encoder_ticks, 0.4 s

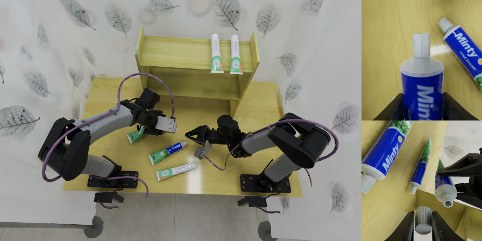R joints 48 92 18 48 -28 -110, 180 4 101, 19 90 -39, -4 40 91, 16. L joints -32 78 41 -32 19 67, 210 113 99, 12 -46 -88, -96 16 -21, 34. Camera -177 41 924, 46 0 -89, 3 -100 1
2590,3094,2247,2598,1733,798,16,1684,2933,2520,1681,2266,2805,34

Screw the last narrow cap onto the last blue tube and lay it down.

2599,3107,2267,2662,1747,785,9,1684,2933,2520,1682,2268,2805,13
